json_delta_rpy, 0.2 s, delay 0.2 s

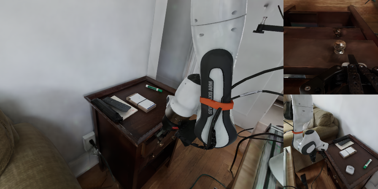R 400 71 -34, 25 0 -97, 1 100 0, 0. Camera 182 462 451, 58 -63 -52, -70 -71 9

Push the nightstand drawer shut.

{"arm": {"position": {"x": 0.1, "y": -0.4, "z": 0.1}}}
